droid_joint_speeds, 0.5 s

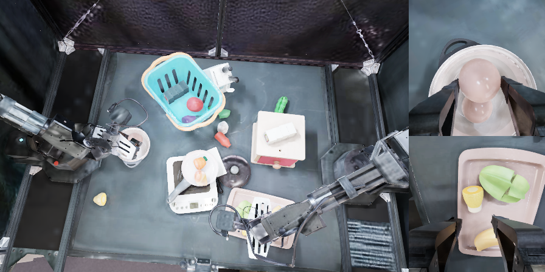R joints 30 11 13 -1 66 37, -201 -139 83, 1 -1 -100, 100 -10 2, 37. L joints -19 -27 68 45 47 -116, 45 261 54, 44 -34 -83, -45 -89 12, 46. Camera -234 21 923, 34 1 -94, 7 -100 2

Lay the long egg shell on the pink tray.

[0.00, 0.00, 0.00, 0.00, 0.00, 0.00, 0.42, 0.00, 0.00, 0.00, 0.00, 0.00, 0.00, 0.99]
